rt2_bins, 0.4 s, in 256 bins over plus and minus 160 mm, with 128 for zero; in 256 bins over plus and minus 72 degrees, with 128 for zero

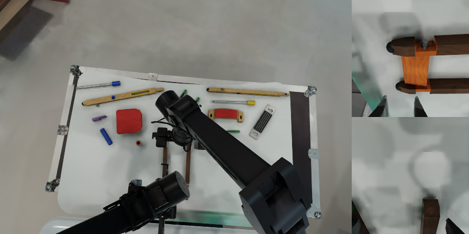R 303 -10 21, -20 1 -98, 1 -100 -1, 79. L 155 4 62, -1 -30 -95, 100 0 -1, 24. Camera 226 3 759, 22 1 -98, 7 -100 0

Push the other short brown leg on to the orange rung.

0 128 128 128 128 128 128 24 128 128 128 128 128 128 186
